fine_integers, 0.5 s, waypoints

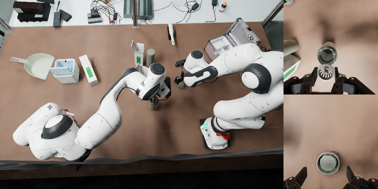R 351 -343 55, 0 0 -100, 29 -96 0, 85. L 178 -84 208, 0 1 -100, -100 7 0, 41. Camera -217 7 1226, 38 -2 -93, -5 -100 1
35113,-34253,5484,-31024,-4672,-41,8550,17812,-8377,20839,-21418,22878,53,4121

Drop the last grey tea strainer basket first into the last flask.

35103,-34452,1884,-31042,-4674,-39,8535,17890,-10984,18239,-21407,22899,44,85
